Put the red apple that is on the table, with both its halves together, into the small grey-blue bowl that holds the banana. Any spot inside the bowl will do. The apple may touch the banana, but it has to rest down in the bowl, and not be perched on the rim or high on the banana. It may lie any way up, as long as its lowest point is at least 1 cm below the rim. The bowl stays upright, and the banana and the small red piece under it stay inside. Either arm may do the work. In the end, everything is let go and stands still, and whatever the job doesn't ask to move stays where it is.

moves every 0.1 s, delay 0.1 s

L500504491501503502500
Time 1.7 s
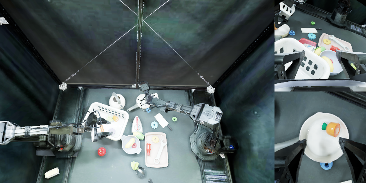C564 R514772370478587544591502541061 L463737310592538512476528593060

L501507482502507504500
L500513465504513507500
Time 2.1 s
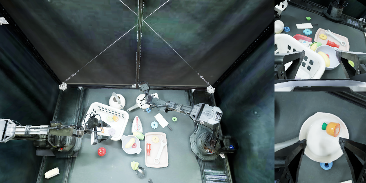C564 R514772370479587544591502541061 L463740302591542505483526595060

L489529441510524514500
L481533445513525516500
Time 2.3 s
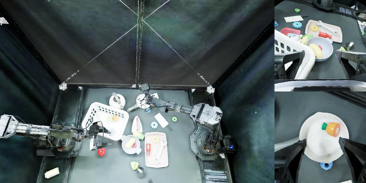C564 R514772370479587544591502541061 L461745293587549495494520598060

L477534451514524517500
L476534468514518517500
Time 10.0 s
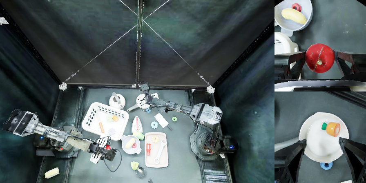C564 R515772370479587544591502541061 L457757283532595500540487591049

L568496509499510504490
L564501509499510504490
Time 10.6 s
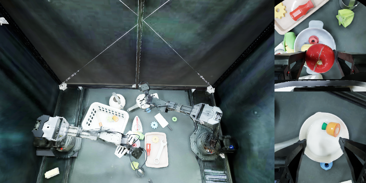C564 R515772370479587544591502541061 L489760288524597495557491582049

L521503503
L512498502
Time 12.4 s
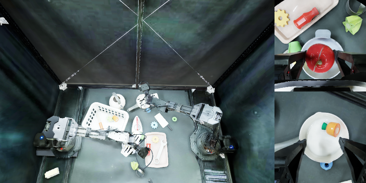C564 R515772370479587544591502541061 L496763289523597494559491580049

L501516499
L499521499
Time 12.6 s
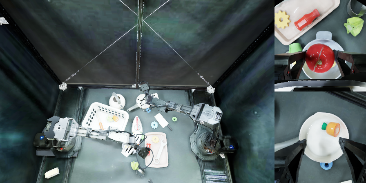C564 R515772370479587544591502541061 L497765289524597494558491581049

L498520499
L498518499
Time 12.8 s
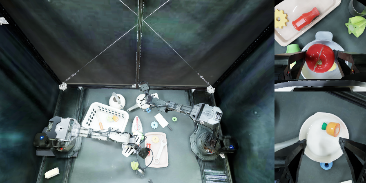C564 R515772370479587544591502541061 L497769289524597494558491581049

L498514499
L498512499
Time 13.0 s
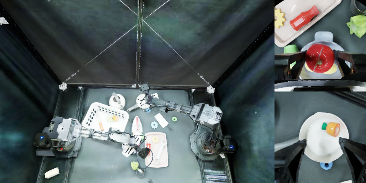C564 R515772370479587544591502541061 L497772289524597494558491581049

L497508499
L497506499
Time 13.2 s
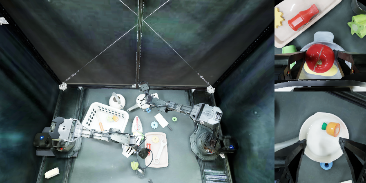C564 R515772370479587544591502541061 L497774289524597494558491581049

L497502499500500500514
L497501499500500501512
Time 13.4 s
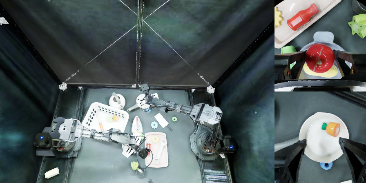C564 R515772370479587544591502541061 L497775289524597494558491581050

L497500499500500501508
L498499499
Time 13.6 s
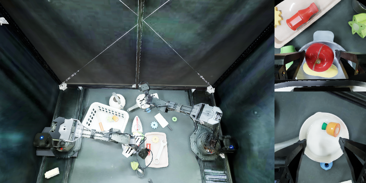C564 R515772370479587544591502541061 L497775289524597494558491581059

L498498499
L499497499
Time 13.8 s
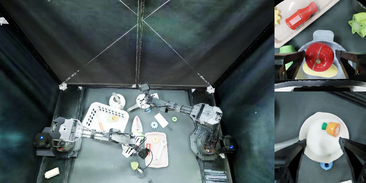C564 R515772370479587544591502541061 L496776289523597494558491581059

L499498499
L499498500
L499498499
L499496499
L499496499
L499497499
L500497500
L500496499
L499497500
L499498500
L500496499
L500496499
L499497499
L498490500
L496484500
L493471501
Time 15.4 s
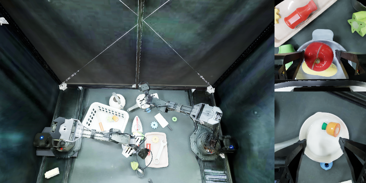C564 R515772370479587544591502541061 L496775289522597494559492581059

L491460502
L480452502495495491500
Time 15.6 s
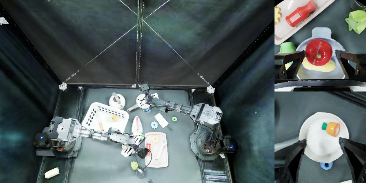C564 R515772370479587544591502541061 L494771289521597494559492580059

L471448502491491485500
L459455503489487482500
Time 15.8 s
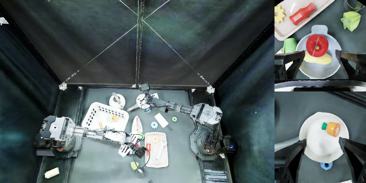C564 R515772370479587544591502541061 L491763289527596492556491582059

L450466503488486482500
L452476502489488484500
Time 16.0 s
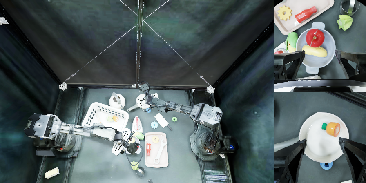C564 R515772370479587544591502541061 L483755289539591488549491587059

L456483502490489487500
L467490501492491490500
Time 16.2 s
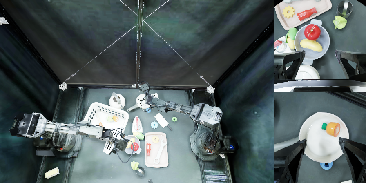C564 R515772370479587544591502541061 L475750289549586485542492590059

L475494501494493493500
L485499501497496497500
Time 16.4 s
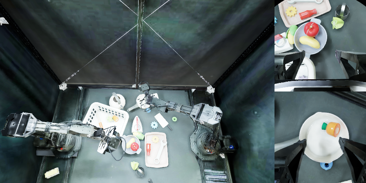C564 R515772370479587544591502541061 L470748289555582484537494593059

L493502502
L497504501
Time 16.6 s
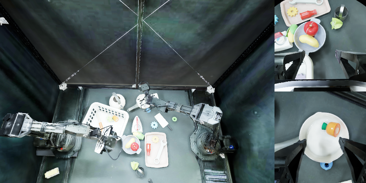C564 R515772370479587544591502541061 L467747289557580483535494593059

L498505501
L499505501
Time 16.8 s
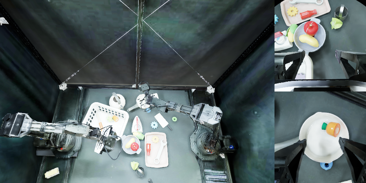C564 R515772370479587544591502541061 L467747289557580483535494594059

L499505501
L499504501
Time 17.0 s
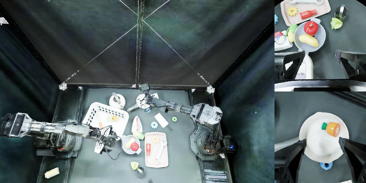C564 R515772370479587544591502541061 L467747289557580483535494594059

L499504501
L499504501
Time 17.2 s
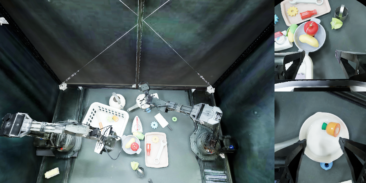C564 R515772370479587544591502541061 L467747289557580483535494594059

L499505501
L499505501
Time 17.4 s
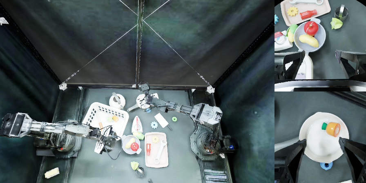C564 R515772370479587544591502541061 L467747289557580483535494594059

L499504501
L499504502
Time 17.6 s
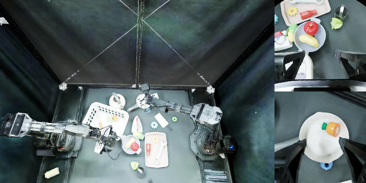C564 R515772370479587544591502541061 L467747289557580483535494594059

L499504501
L499503501
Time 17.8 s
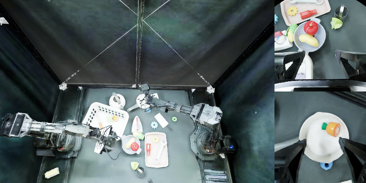C564 R515772370479587544591502541061 L467747289557580483535494594059

L499503501
L500503501
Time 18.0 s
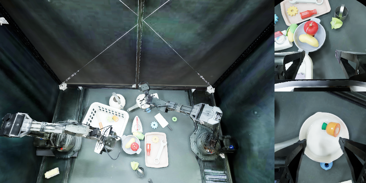C564 R515772370479587544591502541061 L467747289557580483535495594059

L500504502
L499504501
L499503501
L499503501
L499503501
L500504501
L499503501
L499503501
L499504501
L500503501
L499504501
done
